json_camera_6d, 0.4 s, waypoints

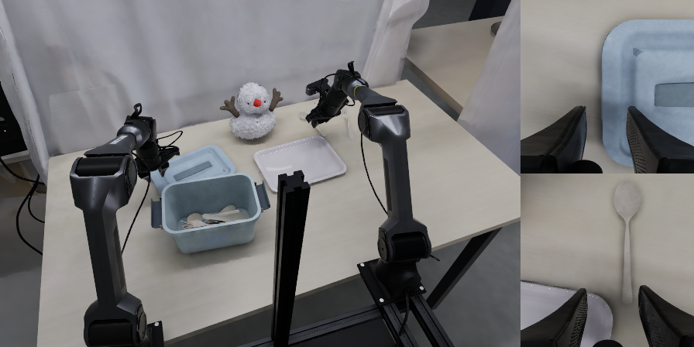R 203 -178 1235, -19 39 90, 83 -42 36, 43. L -308 4 1060, -10 51 85, 85 -40 34, 34. Camera 838, 0 -69 -72
{"right": {"position": [0.203, -0.178, 1.235], "rotation": [-0.517, -0.820, 0.246, 0.834, -0.417, 0.361], "gripper": 0.043}, "left": {"position": [-0.308, 0.004, 1.060], "rotation": [-0.515, -0.759, 0.397, 0.851, -0.399, 0.342], "gripper": 0.034}}

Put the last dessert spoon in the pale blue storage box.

{"right": {"position": [0.212, -0.183, 1.245], "rotation": [-0.475, -0.846, 0.241, 0.857, -0.383, 0.345], "gripper": 0.043}, "left": {"position": [-0.308, 0.004, 1.060], "rotation": [-0.516, -0.759, 0.397, 0.851, -0.399, 0.342], "gripper": 0.035}}
